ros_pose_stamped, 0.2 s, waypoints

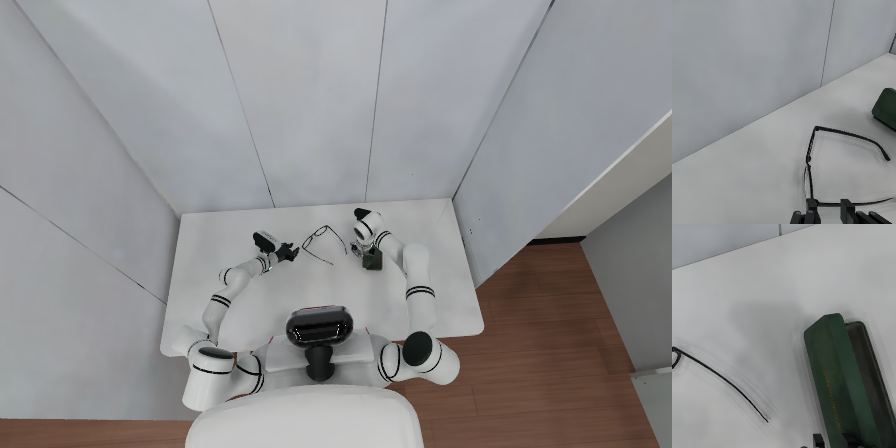R 460 -167 76, 17 -3 -99, -32 -95 -3, 20. L 483 100 118, 57 -50 -66, -66 -75 0, 25. Camera -107 -34 1363, 48 -3 -88, -7 -100 -1
right_pose: {position: {x: 0.4596, y: -0.1674, z: 0.0755}, orientation: {x: -0.983, y: 0.161, z: -0.086, w: 0.000}}
right_gripper: {position: 0.0195}
left_pose: {position: {x: 0.4832, y: 0.1002, z: 0.1176}, orientation: {x: 0.851, y: -0.322, z: 0.388, w: 0.145}}
left_gripper: {position: 0.0251}

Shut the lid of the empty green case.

right_pose: {position: {x: 0.4582, y: -0.1772, z: 0.0688}, orientation: {x: -0.983, y: 0.164, z: -0.085, w: -0.011}}
right_gripper: {position: 0.0221}
left_pose: {position: {x: 0.4832, y: 0.1004, z: 0.1175}, orientation: {x: 0.851, y: -0.322, z: 0.388, w: 0.145}}
left_gripper: {position: 0.0255}
